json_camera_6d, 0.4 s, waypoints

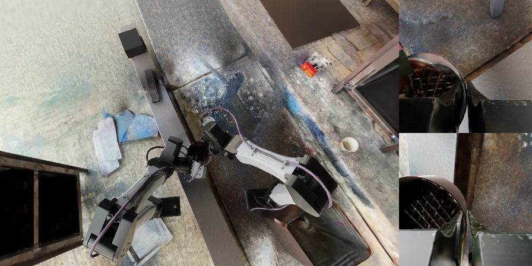R 42 64 862, -37 -7 93, 85 -44 30, 5. L 5 147 838, 83 20 51, -17 98 -11, 8. Camera 1271, -1 -31 -95
{"right": {"position": [0.042, 0.064, 0.862], "rotation": [-0.383, -0.898, -0.218, 0.848, -0.435, 0.301], "gripper": 0.005}, "left": {"position": [0.005, 0.147, 0.838], "rotation": [0.525, -0.011, -0.851, -0.165, 0.980, -0.114], "gripper": 0.008}}

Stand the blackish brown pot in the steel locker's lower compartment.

{"right": {"position": [0.043, 0.066, 0.863], "rotation": [-0.380, -0.901, -0.209, 0.850, -0.430, 0.306], "gripper": 0.036}, "left": {"position": [0.004, 0.148, 0.837], "rotation": [0.523, -0.024, -0.852, -0.158, 0.980, -0.124], "gripper": 0.000}}
